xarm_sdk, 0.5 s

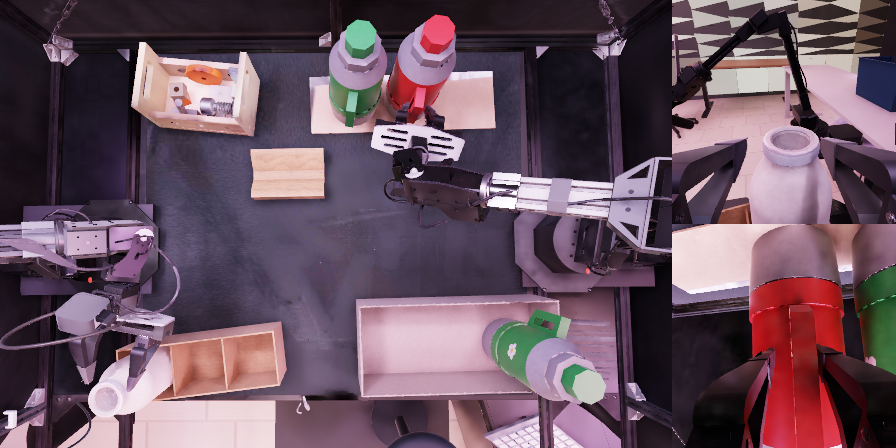R 244 -153 130, 74 -15 -66, 19 98 -1, 27. L -200 342 240, -98 20 -1, 20 98 0, 57. Camera -13 -3 857, 7 0 -100, -2 -100 0
right.set_servo_cartesian([243.7, -152.8, 130.1, -178.7, 48.6, 170.1])
right.set_gripper_position(406)
left.set_servo_cartesian([-199.5, 342.3, 240.2, -160.8, -89.2, 149.0])
left.set_gripper_position(843)

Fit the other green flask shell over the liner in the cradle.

right.set_servo_cartesian([209.0, -149.1, 166.8, -179.8, 48.3, 167.9])
right.set_gripper_position(583)
left.set_servo_cartesian([-199.4, 342.2, 240.4, -159.4, -89.2, 147.6])
left.set_gripper_position(849)
